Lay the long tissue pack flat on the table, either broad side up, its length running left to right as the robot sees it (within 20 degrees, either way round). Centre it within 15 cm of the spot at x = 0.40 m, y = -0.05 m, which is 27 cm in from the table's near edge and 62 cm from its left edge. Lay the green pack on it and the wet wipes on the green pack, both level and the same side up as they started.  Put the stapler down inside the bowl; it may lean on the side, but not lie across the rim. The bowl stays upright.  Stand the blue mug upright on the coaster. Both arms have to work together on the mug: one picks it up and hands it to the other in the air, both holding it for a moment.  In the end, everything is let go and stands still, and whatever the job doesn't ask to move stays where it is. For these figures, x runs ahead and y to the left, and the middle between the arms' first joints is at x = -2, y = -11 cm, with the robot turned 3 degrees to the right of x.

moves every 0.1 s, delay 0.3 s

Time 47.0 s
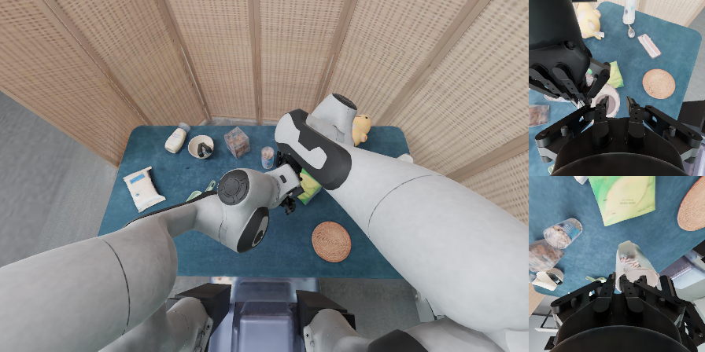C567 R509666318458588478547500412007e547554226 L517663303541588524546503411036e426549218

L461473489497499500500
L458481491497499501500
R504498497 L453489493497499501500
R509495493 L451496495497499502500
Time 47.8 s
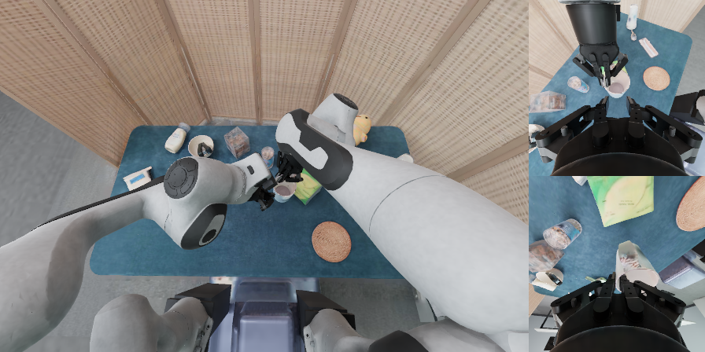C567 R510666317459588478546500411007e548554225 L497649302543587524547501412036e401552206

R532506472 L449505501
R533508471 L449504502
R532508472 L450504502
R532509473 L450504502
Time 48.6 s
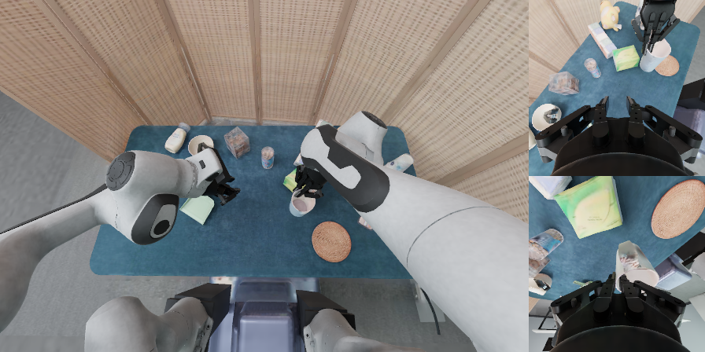C567 R527669303458588476547498412007e552551216 L469651307543587524547501412036e388558197

R532512477503500500493 L450505503498501502500
R534514476504500499493 L450504504498501502500
R535515476504500499493 L448503505498501502500
R531513479504500499493 L455502505498501502500
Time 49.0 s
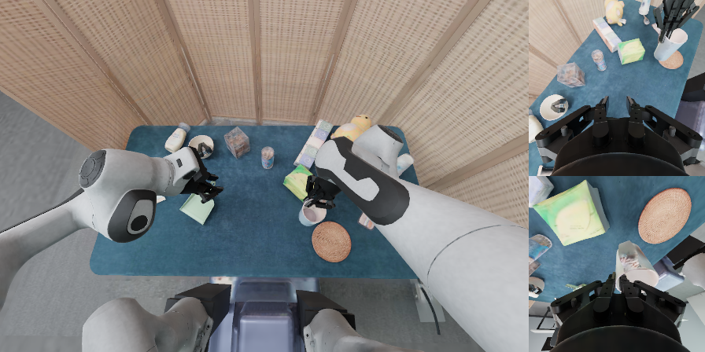C567 R536672295458587475547497412007e555550212 L456653308543587524547501412036e384562192

R531515478504500500493 L460502504498501503500
R533517478504500500493 L466502503497501503500
R529516481504500499493 L472502502497501503500
R530520481503501499493 L479501502497501503500
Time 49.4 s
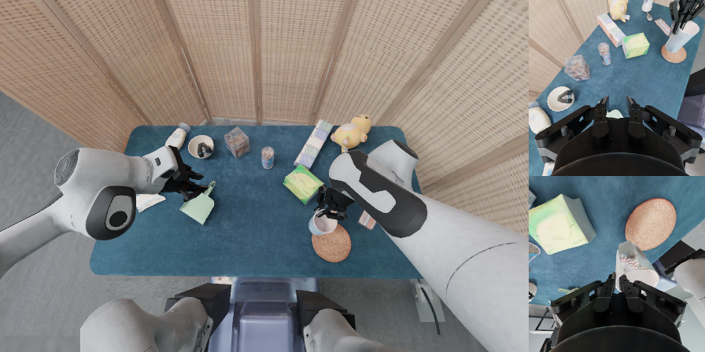C567 R545676288458587475547497412007e556549209 L444654310544587524547501412036e381564189

R528522482503501499493 L484501501497500503500
R527522484503500499493 L488501499497500503500
R522524488503500499493 L489501499497500503500
R517524494503500499493 L489501499497500503500
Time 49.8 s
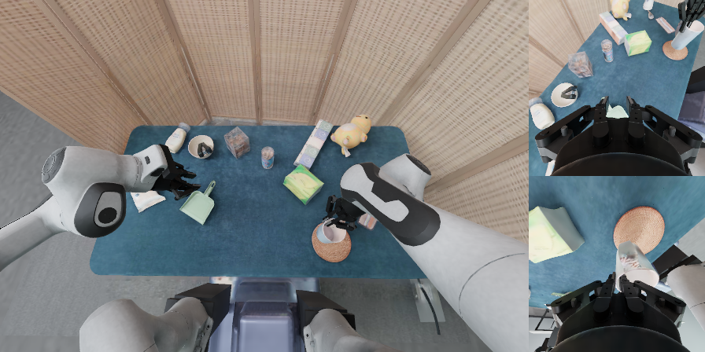C567 R553682281458587476546498411007e558549208 L440654311544587524547501412036e379565188

R513523498 L489501499497500503500
R511522501 L489501499497500503500
R509519503 L489501499497500503500
R508515505 L491501499498500503500
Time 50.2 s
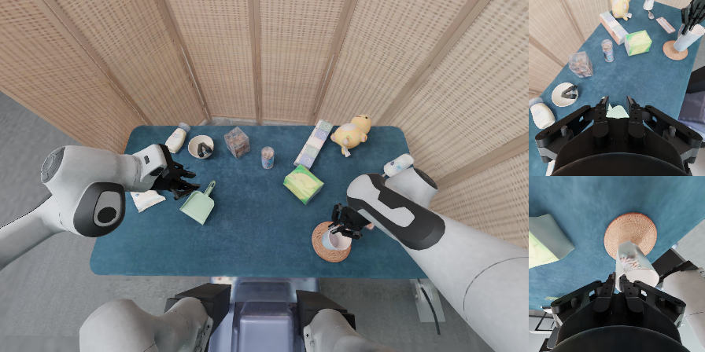C567 R557687276458588477547499412007e559549208 L440654311544587524547501412036e379565188

R506514506 L494500500
R505514507 L498500499
R504515507
R504516507
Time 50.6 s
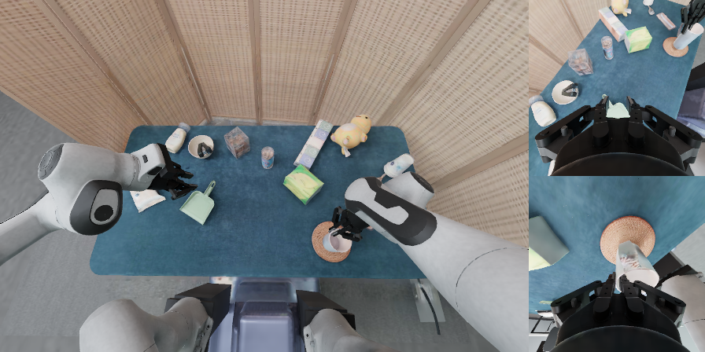C567 R558691275459588476548498412007e559549211 L437654311542588522546501411036e379565188

R504514507 Le496503500
R504511507 Le496503500
R503508507
R503506508
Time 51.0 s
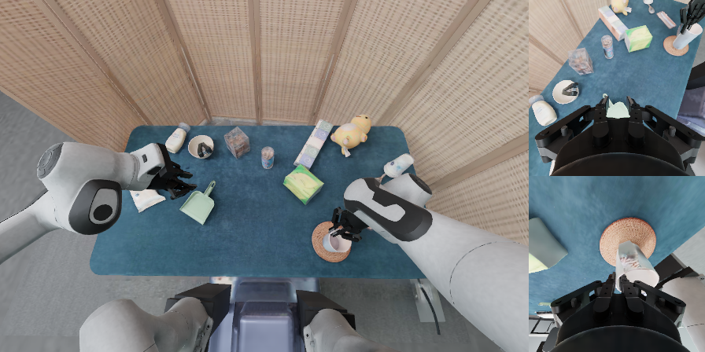C567 R559693275459588476548498412007e559550213 L437654311541588522546501411036e379566188

R503506508503501500493
R503506508503501500493 L502500500
R503506508 L502501500
R502506508 L502501500
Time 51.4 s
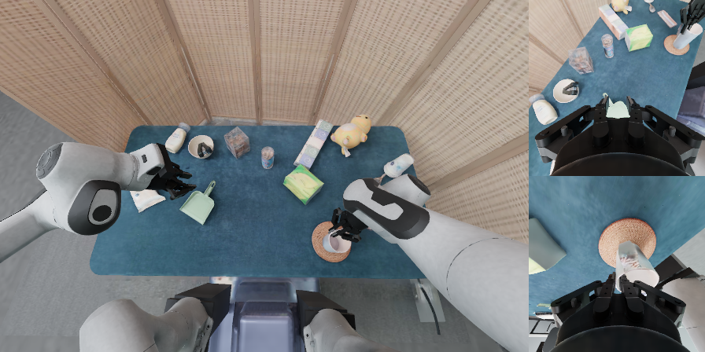C567 R559694275459588476548498412007e559550214 L436654311541588522546501411036e379566188

R502506508 L503501500
R502505506 L503500500
R502504505 L503500500
R501504505 L503500500
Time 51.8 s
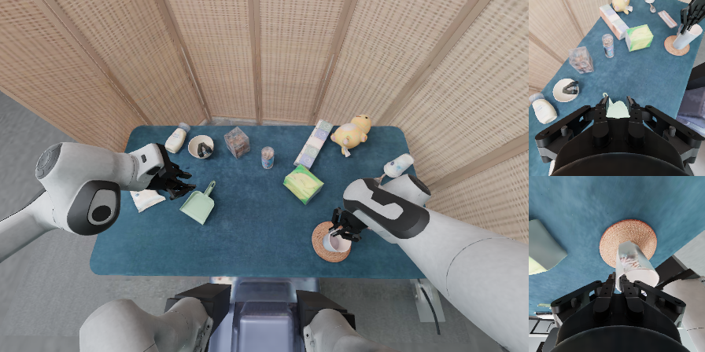C567 R559694275459588477548499412007e559550214 L436654310541588522547500412036e378566188

R501504505 L503500500
R501504505 L503501500
R501504505 L503501500
R501504505 L502501500
R501504504
R501503503
R501502503
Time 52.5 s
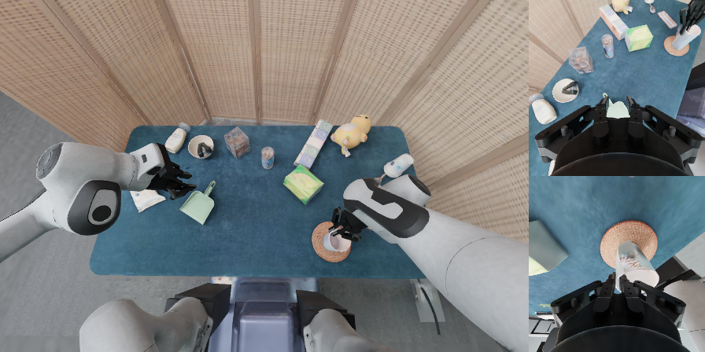C567 R559694276459588478547500412007e559550214 L437654310541588522547500412036e378566188

R501502503
R500502503
R500502503
R500502502500500500529
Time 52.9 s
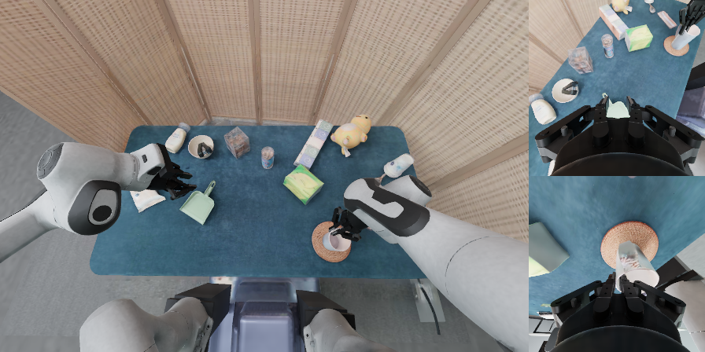C567 R559694276458588478546500411007e559550215 L437654310541588522547500412036e378566188

R500502502500500500529
R500502502500500500528
R500501501499500500520
R500500502499500500512
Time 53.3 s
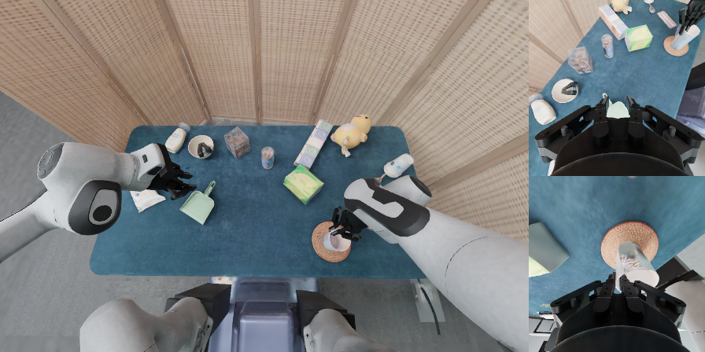C567 R559695277458588479546500411016e559550215 L437654310541588522547500411036e378566188

R500499502
R500498503
R500498502
R500498502
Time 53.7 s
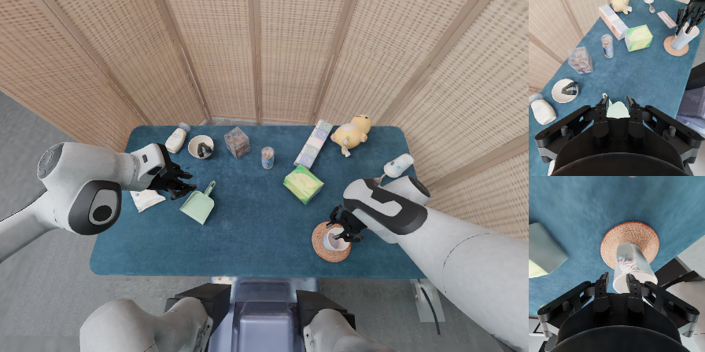C567 R559696276458588478546500411036e559551216 L437654310541588522547500411036e378566188

R500498502
R500498502
R500498502
R500498502
R500498501
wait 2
R499499498
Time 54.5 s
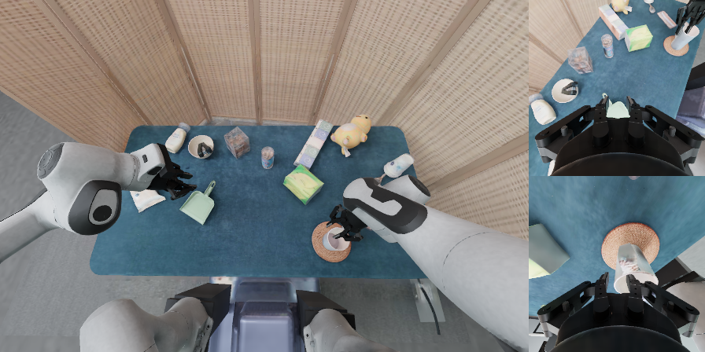C567 R560695277459588479546500411036e559551216 L437654310541588522547500411036e378566188

R499499498
hold
hold
hold
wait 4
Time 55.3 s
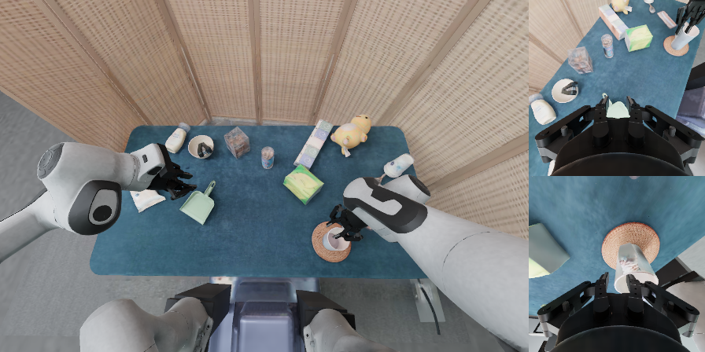C567 R559695277458588478547500412036e559551216 L437654310541588522547500411036e378566188

R501488500
R501477500
R501462505501498498500
R502450510503497497500
R501455523505495496507
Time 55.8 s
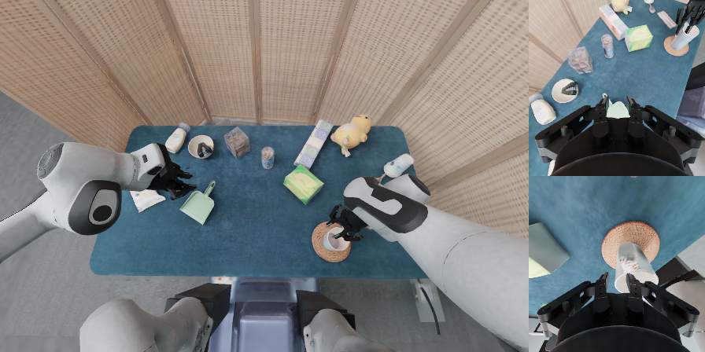C567 R559694277458588477546499411036e559550214 L437654310541588522547500412036e378566188

R500466533506494496507
R499479536505494495505
R499492540504493495504
R498500543503492494500
